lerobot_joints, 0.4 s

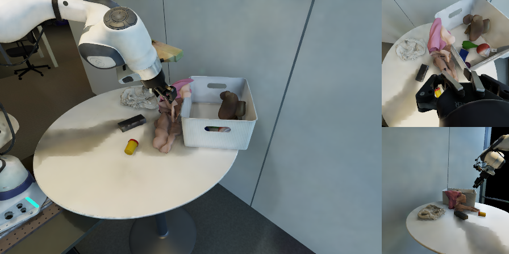R joints -53 -5 10 -111 33 117 117, 509 -331 230, 48 19 -86, 14 -98 -14, 58. Camera 65 -838 612, 60 51 -62, 65 -76 0
{"j1.pos": -53.1, "j2.pos": -5.0, "j3.pos": 9.7, "j4.pos": -111.2, "j5.pos": 32.8, "j6.pos": 117.0, "j7.pos": 117.3, "grip.pos": 66}

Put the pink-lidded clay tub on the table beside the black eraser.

{"j1.pos": -50.0, "j2.pos": 11.4, "j3.pos": 11.0, "j4.pos": -90.1, "j5.pos": 18.9, "j6.pos": 111.8, "j7.pos": 133.3, "grip.pos": 67}
